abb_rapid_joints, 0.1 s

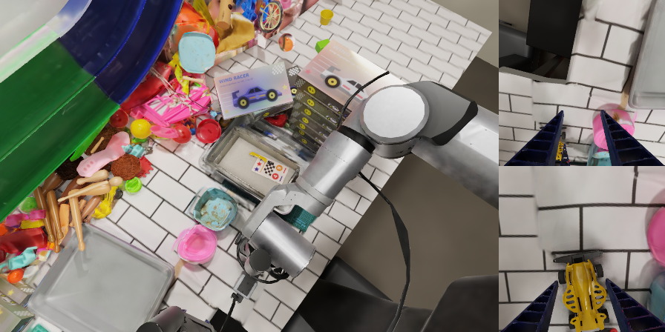R joints -85 -28 96 -94 -74 54 -99, 292 27 43, -2 22 -98, 98 17 1, 66. L joints -50 67 -52 -117 71 84 -80, 314 219 126, 0 2 -100, 94 33 1, 51. Camera 310 38 771, 22 -26 -94, -76 -66 1
T_ROB_R: MoveAbsJ [-84.8,-27.9,96.4,-94.4,-74.0,54.2,-98.8], vmax, fine, tool0;
T_ROB_R: g_MoveTo 65.6;
T_ROB_L: MoveAbsJ [-49.7,66.7,-51.9,-117.3,71.0,83.8,-79.7], vmax, fine, tool0;
T_ROB_L: g_MoveTo 51.2;

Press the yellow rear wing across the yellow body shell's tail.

T_ROB_R: MoveAbsJ [-86.6,-32.8,94.4,-102.5,-70.8,55.8,-86.0], vmax, fine, tool0;
T_ROB_R: g_MoveTo 25.3;
T_ROB_L: g_MoveTo 51.6;
